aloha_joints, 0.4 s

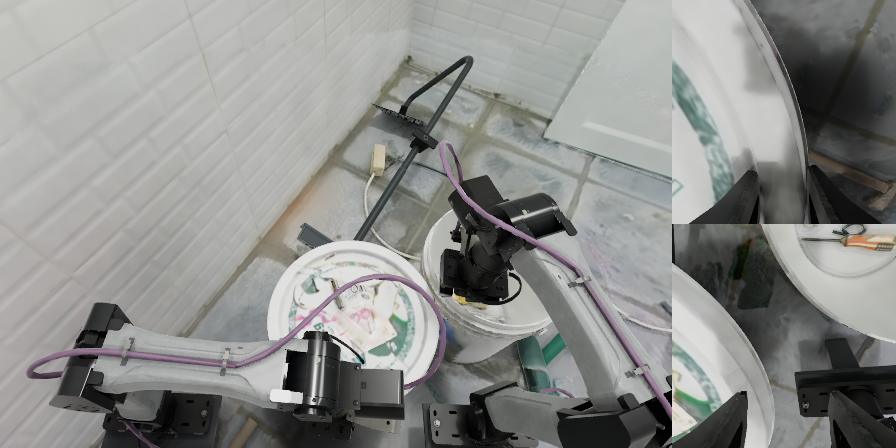R joints 21 74 79 -92 -4 29, 182 -229 426, 3 8 -100, -14 -99 -9, 41. L joints -92 98 90 -73 -6 8, 7 -34 378, 9 -15 -98, -98 15 -12, 23. Camera -108 -19 1077, 55 1 -84, 4 -100 2
[-1.598, 1.719, 1.567, -1.275, -0.098, 0.135, 0.26, 0.365, 1.286, 1.378, -1.602, -0.065, 0.505, 0.46]

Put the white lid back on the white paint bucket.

[-1.598, 1.719, 1.567, -1.275, -0.098, 0.135, 0.00, 0.595, 1.205, 1.294, -1.591, -0.070, 0.667, 0.47]
